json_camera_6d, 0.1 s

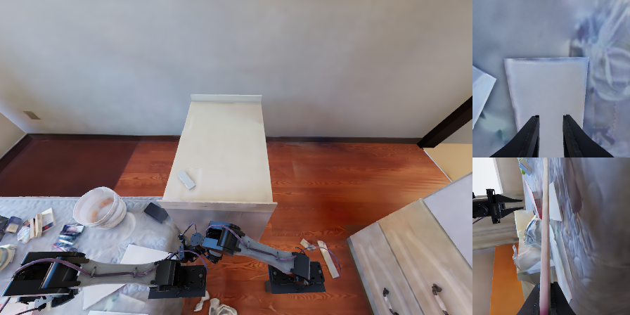R -309 483 847, -94 35 -1, 21 58 78, 5. L -682 566 758, -10 66 74, -47 -69 55, 17. Camera 1046, 2 -63 -78
{"right": {"position": [-0.309, 0.483, 0.847], "rotation": [-0.285, -0.731, 0.620, 0.210, 0.584, 0.784], "gripper": 0.005}, "left": {"position": [-0.682, 0.566, 0.758], "rotation": [-0.877, 0.292, -0.381, -0.469, -0.691, 0.550], "gripper": 0.017}}

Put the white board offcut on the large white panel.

{"right": {"position": [-0.309, 0.483, 0.848], "rotation": [-0.284, -0.732, 0.619, 0.206, 0.584, 0.785], "gripper": 0.000}, "left": {"position": [-0.682, 0.566, 0.758], "rotation": [-0.878, 0.292, -0.380, -0.468, -0.691, 0.551], "gripper": 0.018}}
